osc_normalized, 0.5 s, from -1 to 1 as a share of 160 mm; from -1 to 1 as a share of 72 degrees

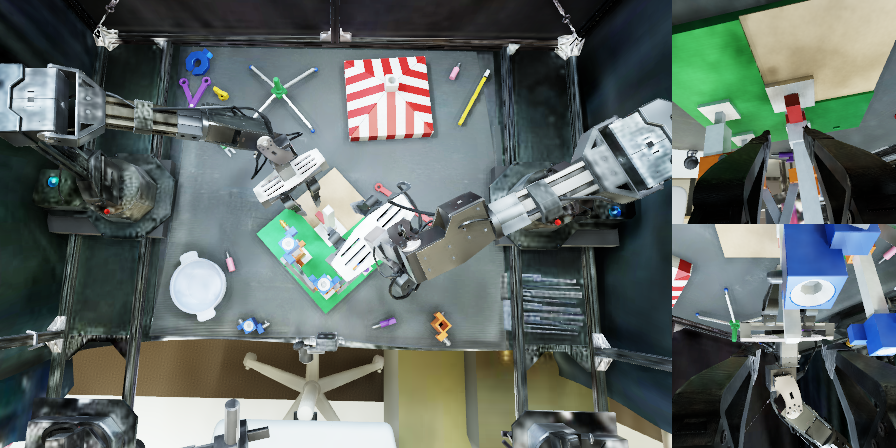R -87 -29 260, 37 40 -84, -72 70 1, 45. L -31 43 96, -35 -32 -88, 58 -81 7, 25. Camera -218 -22 935, 18 1 -98, 3 -100 0

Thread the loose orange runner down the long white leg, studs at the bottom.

[-0.279, -0.500, -0.058, 0.228, -0.084, 0.332, -1.00, 0.028, 0.297, 0.168, -0.069, -0.166, -0.365, 0.15]
